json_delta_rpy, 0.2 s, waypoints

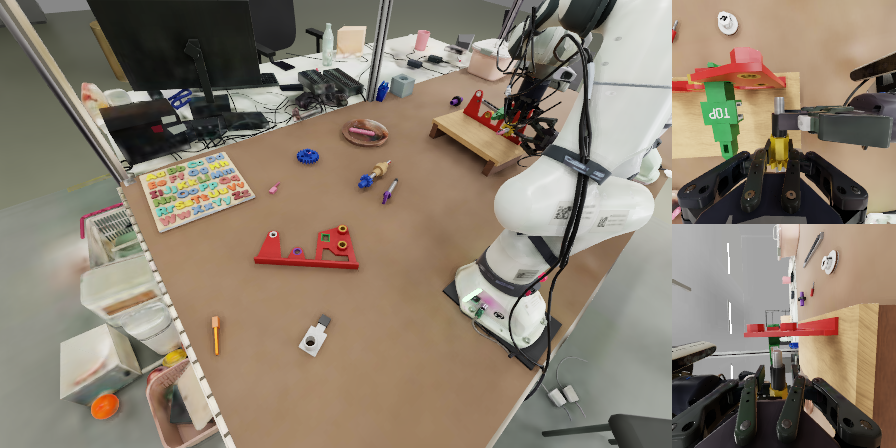R 283 -59 171, 99 -15 -4, -4 1 -100, 46. L 300 -15 176, -6 0 -100, -99 15 6, 29. Camera 4 1086 669, 47 -45 -76, -62 -78 7

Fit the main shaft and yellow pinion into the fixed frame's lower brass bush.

{"right": {"position": {"x": 8.1, "y": 1.5, "z": 0.1}, "rotation": {"roll": -0.2, "pitch": 0.0, "yaw": 0.3}, "grip": 0.52}, "left": {"rotation": {"roll": 0.0, "pitch": -0.1, "yaw": 0.0}, "grip": 0.00}}
